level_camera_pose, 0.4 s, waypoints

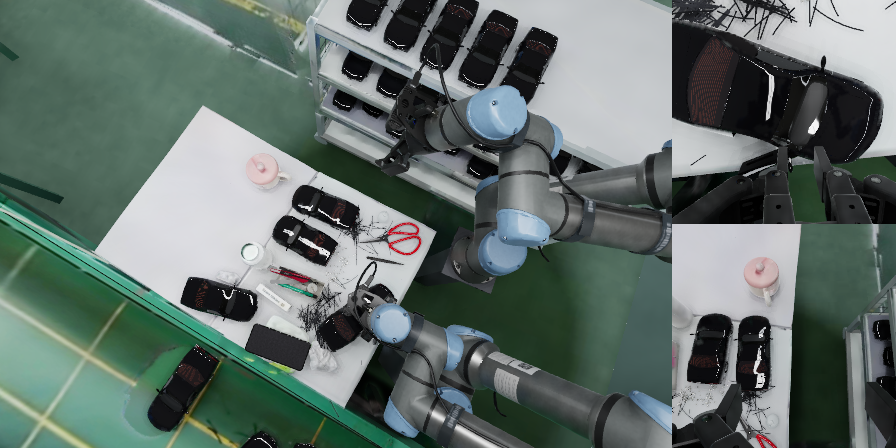R 114 795 329, -44 88 19, 41 0 91, 88. L 116 1107 -47, 0 100 0, 59 0 81, 21. Camera 1212, 0 98 19, 100 0 0
R528699332456588519541500591088 L529777238500600500559500581021

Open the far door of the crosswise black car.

L521770245500600500583500556022
